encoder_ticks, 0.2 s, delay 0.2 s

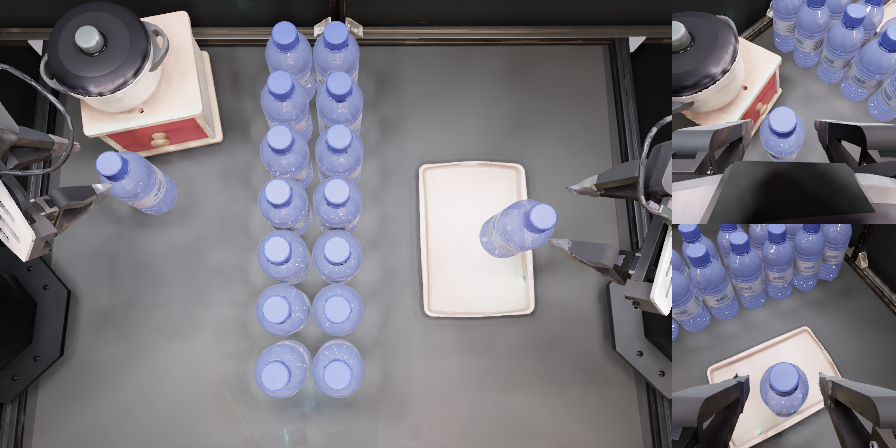R joints -19 -50 56 -7 39 8, 103 -243 190, 31 64 -70, 90 -44 -1, 56. L joints 34 -49 57 10 37 -13, 164 271 181, 46 -53 -71, -75 -66 1, 55. Camera 6 -6 688, 18 1 -98, -1 -100 -1
1831,1476,2687,1968,2496,2143,56,2439,1495,2698,2163,2472,1903,55

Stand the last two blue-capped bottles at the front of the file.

1829,1487,2696,1969,2478,2141,56,2445,1502,2707,2164,2453,1904,56
